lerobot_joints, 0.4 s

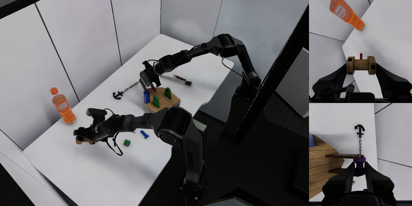R joints 42 126 -99 -38 44 -15, 469 -20 128, 62 1 -78, 77 -19 61, 24. L joints 11 101 -63 16 14 40, 454 413 140, 63 20 -75, -49 -65 -58, 74. Camera -38 620 937, 36 -51 -78, -82 -57 0
{"right_j1.pos": 41.6, "right_j2.pos": 126.4, "right_j3.pos": -99.1, "right_j4.pos": -38.5, "right_j5.pos": 43.6, "right_j6.pos": -15.2, "right_grip.pos": 24, "left_j1.pos": 10.9, "left_j2.pos": 101.0, "left_j3.pos": -62.9, "left_j4.pos": 16.4, "left_j5.pos": 13.9, "left_j6.pos": 40.4, "left_grip.pos": 75}

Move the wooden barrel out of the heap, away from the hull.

{"right_j1.pos": 41.6, "right_j2.pos": 126.4, "right_j3.pos": -99.1, "right_j4.pos": -38.5, "right_j5.pos": 43.6, "right_j6.pos": -15.2, "right_grip.pos": 14, "left_j1.pos": 29.0, "left_j2.pos": 109.2, "left_j3.pos": -57.0, "left_j4.pos": 58.3, "left_j5.pos": -24.7, "left_j6.pos": 1.8, "left_grip.pos": 60}
